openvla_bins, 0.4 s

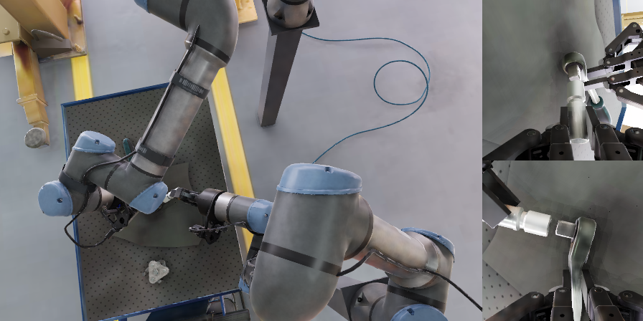R -279 94 979, 37 4 93, -66 71 24, 13. L -184 98 947, -80 -11 59, -52 -36 -78, 18. Camera 995, 0 -23 -97

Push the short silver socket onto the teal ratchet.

128 128 128 128 128 128 0 126 129 128 125 127 128 0
